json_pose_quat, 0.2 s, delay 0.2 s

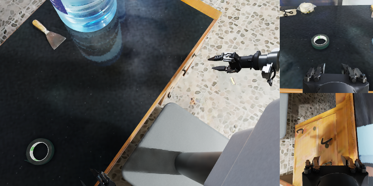R 204 -395 359, 74 26 -62, 64 0 77, 59. L 336 261 541, 72 0 -70, 0 -100 0, 45. Camera 243 110 1247, 16 -22 -96, -81 -58 0
{"right": {"position": [0.204, -0.395, 0.359], "rotation": [0.212, 0.596, 0.675, 0.380], "gripper": 0.059}, "left": {"position": [0.336, 0.261, 0.541], "rotation": [0.001, -0.921, -0.001, -0.390], "gripper": 0.045}}

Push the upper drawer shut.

{"right": {"position": [0.202, -0.395, 0.358], "rotation": [0.210, 0.597, 0.676, 0.377], "gripper": 0.060}}
